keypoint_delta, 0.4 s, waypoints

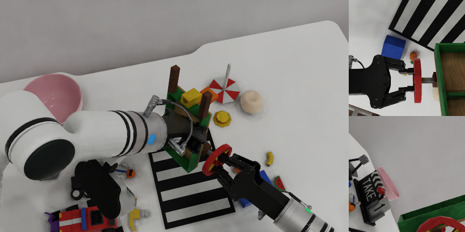R 90 648 236, -74 7 66, 29 -87 41, 23. L 43 561 267, 56 73 38, -66 12 74, 4. Camera 804, 0 89 46, 100 0 0

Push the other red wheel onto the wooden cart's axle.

R492501509502495503499504499 L500500500502500497496501504
